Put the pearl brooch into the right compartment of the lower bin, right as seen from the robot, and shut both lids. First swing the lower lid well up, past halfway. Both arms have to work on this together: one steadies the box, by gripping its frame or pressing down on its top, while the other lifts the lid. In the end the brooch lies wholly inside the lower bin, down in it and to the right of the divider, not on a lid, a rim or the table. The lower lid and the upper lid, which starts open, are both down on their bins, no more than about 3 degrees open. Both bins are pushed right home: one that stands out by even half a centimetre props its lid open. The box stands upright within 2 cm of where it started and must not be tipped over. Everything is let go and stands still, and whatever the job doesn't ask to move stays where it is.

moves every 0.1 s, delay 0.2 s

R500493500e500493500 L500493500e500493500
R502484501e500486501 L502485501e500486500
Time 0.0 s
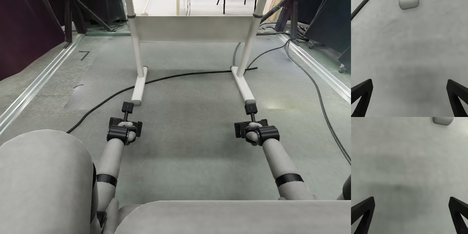C546 R583659385514567573598480500089e572605268 L442657385487565575598522498089e453605267

R501478502e500480501 L502479501e500481500
R502478502e500478501 L501478500e501479500
R503479500e499476501 L502477500e501476500
R501475502e499476501 L502476501e501477500
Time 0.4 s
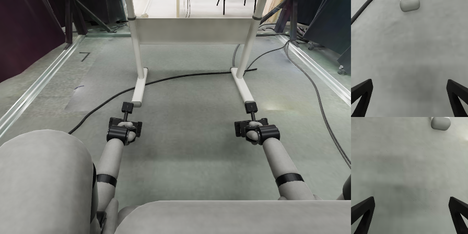C546 R583659385514567573598480500089e572606268 L441657385487565575598522498089e453606267

R500475502e500477501 L502476501e501477500
R501476502e500477501 L502477501e500478500
R501476502e500477501 L502477501e500478500
R501475502e500477501 L502477501e501478500
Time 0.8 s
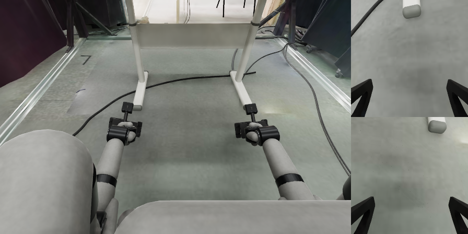C546 R583660384514567573598480500089e572606268 L441657385487565575598522498089e453606267

R502475502e500477501 L502477500e501478500
R502475502e500477501 L502477501e500478500
R501476502e499477501 L502476501e500478500
R501476502e499477501 L502476501e501478500
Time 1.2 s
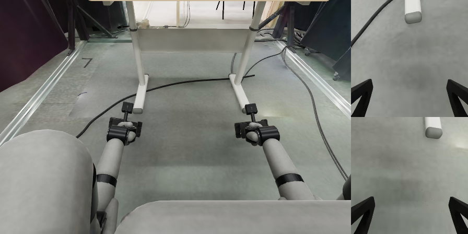C546 R583660384514567573598480500089e572606268 L441657385487565575598522498089e453606267

R501476502e500477501 L502477501e501478500
R501475502e500477501 L502476501e500478500
R502475502e500477501 L502476501e500478500
R502475502e500477501 L502477501e501478500
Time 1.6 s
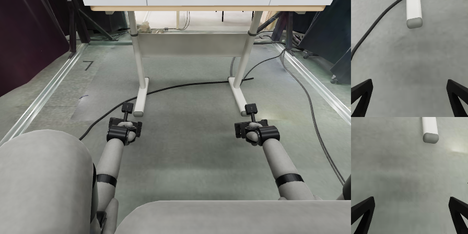C546 R583660384514567573598480500089e572606268 L441657385487565575598522498089e453606267

R501476502e499477501 L502477501e501478500
R501476502e499477501 L502476501e500478500
R501476502e500477501 L502476501e500478500
R501475502e500477501 L502476501e500478500
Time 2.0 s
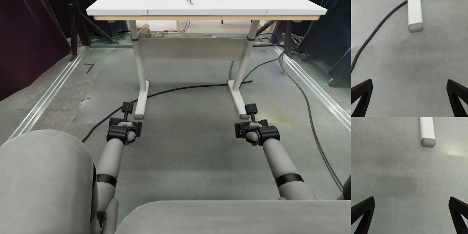C546 R583660384514567573598480500089e572606268 L441657385487565575598522498089e453606267

R501475502e500477501 L502477501e501478500
R501475502e499477501 L502477501e501478500
R501475502e499477501 L502477501e501478500
R501476502e500477501 L502476501e500478500
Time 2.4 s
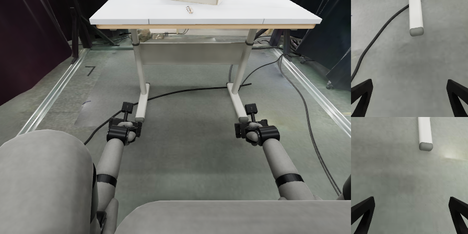C546 R583660384514567573598480500089e572606268 L441657385487565575598522498089e453606267

R501476502e500477501 L502476501e500478500
R501476502e500477501 L502477501e500478500
R501475502e499477501 L502477500e501478500
R502475502e500477501 L502477501e501478500
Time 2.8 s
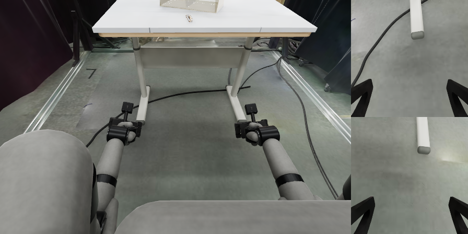C546 R583660384514567573598480500089e572606268 L441657385487565575598522498089e453606267

R501476502e500477501 L502477501e501478500
R501476502e500477501 L502476501e500478500
R501476502e499477501 L502476501e500478500
R502475502e499477501 L502477501e500477500
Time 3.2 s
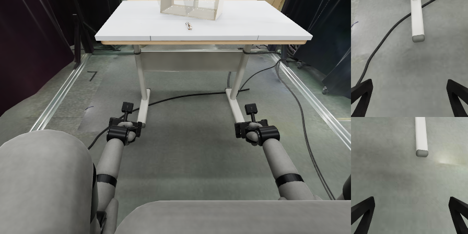C546 R583660384514567573598480500089e572606268 L441657385487565575598522498089e453606267

R502475502e500477501 L502477501e501478500
R500476502e500477501 L502477501e501478500
R501476502e500477501 L502477500e501478500
R501476502e500477501 L502477500e500478500
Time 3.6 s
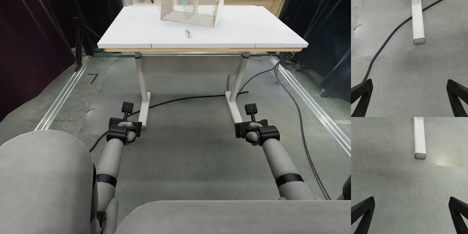C546 R583660384514567573598480500089e572606268 L441657385487565575598522498089e453606267

R501475502e500477501 L502476501e500478500
R501475502e499477501 L502477501e501478500
R502476502e499477501 L502477501e501478500
R501476502e500477501 L502476501e500478500
